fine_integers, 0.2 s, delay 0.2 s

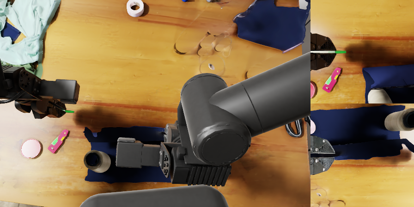R 261 -46 150, 33 10 -94, 94 -7 33, 9. L 333 245 62, -2 -17 -99, -100 7 1, 6. Camera 149 0 845, 25 -2 -97, 0 -100 2
26104,-4647,15011,21337,20349,4747,881,33288,24534,6200,20495,-22005,1673,622

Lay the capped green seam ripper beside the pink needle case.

31444,-4891,14023,22029,20563,4240,0,31659,28808,5078,20992,-21616,1869,0
